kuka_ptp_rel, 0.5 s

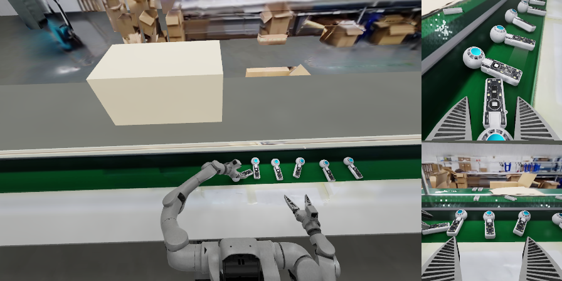R joints -137 -3 48 -150 36 -23 20, 344 -429 160, 93 -1 -36, -1 -100 0, 119. L joints 19 26 61 -90 -39 51 -23, 587 -140 52, 28 -65 -70, -92 -39 0, 83. Camera -82 78 1270, 63 1 -78, -2 -100 -3

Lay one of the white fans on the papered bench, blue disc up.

L: PTP_REL {A1 0.24, A2 -3.17, A3 1.47, A4 4.44, A5 1.45, A6 -2.39, A7 0.31}
L: GRIP(84.2)
